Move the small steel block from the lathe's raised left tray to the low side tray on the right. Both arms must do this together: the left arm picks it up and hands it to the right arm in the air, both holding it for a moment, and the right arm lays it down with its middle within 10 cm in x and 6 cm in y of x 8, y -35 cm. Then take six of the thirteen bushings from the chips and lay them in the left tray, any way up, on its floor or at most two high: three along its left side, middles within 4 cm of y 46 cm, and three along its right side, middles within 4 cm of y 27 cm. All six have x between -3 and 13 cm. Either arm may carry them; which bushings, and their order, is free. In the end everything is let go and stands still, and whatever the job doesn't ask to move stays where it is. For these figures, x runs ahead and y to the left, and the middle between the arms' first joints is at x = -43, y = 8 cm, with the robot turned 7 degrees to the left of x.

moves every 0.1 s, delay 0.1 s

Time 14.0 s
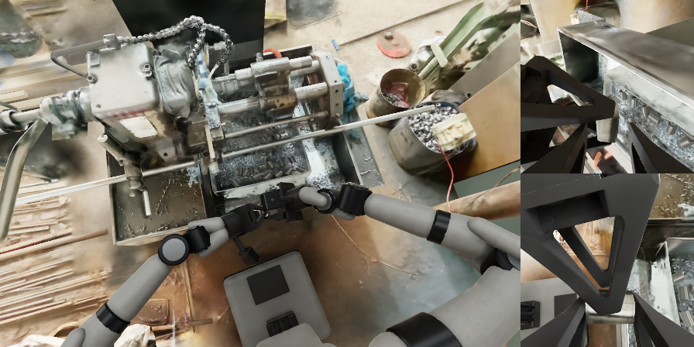C574 R501688277427566483478501598035e604615242 L501687277568563538437576484033e417634192

R514482502505492497490 L487488492
R525483507508490495490 L481485491
R528484511510490495490 L477485493500500501500
R531495511508490493490 L476491494499499504500
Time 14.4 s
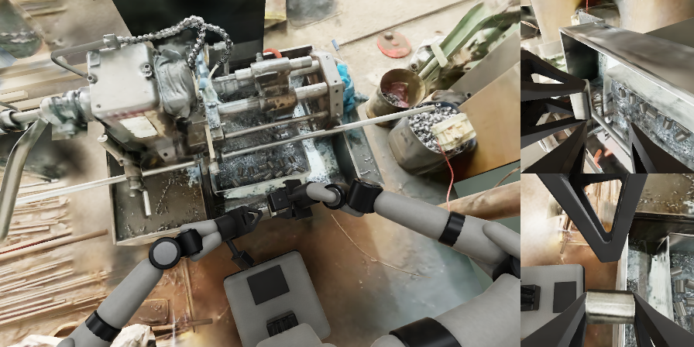C574 R508685278432570480469497595035e606611239 L496684275568564537437576484034e416630189

R532501513508490493490 L476494495499499506500
R532505516508491494490 L475498497499499507500
R532507514507491494490 L473501498499498507500
R531507513507491494490 L473503499499498507500
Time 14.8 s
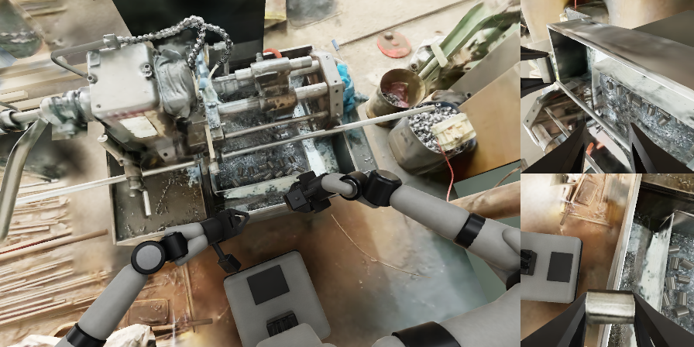C574 R520686283442578479456491589035e607608236 L488682273563569537432572483034e415624185

R531507513507491493490 L471504499498498508500
R532508512507491493490 L470504500498498508500
R532508513507491494490 L470503500499498508500
R533508513506491493490 L471503499499498508500
